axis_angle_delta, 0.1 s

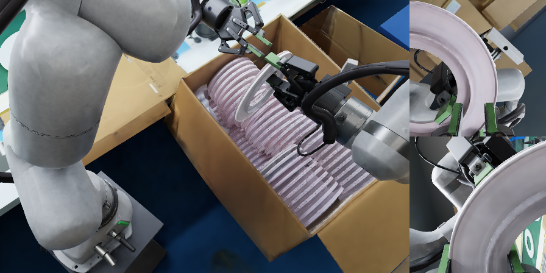R 448 146 314, 7 100 0, -5 0 -100, 50. L 502 195 291, -10 -99 -4, 74 -10 67, 24. Camera 35 -7 863, 33 26 -91, 62 -78 0

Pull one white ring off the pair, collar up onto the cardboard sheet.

right position: 0.0 0.2 0.2; rotation: 0.07 -0.96 -0.27 3.3; gripper: 1.0
left position: 0.1 0.1 -1.0; rotation: -0.67 0.69 0.28 3.3; gripper: 2.5
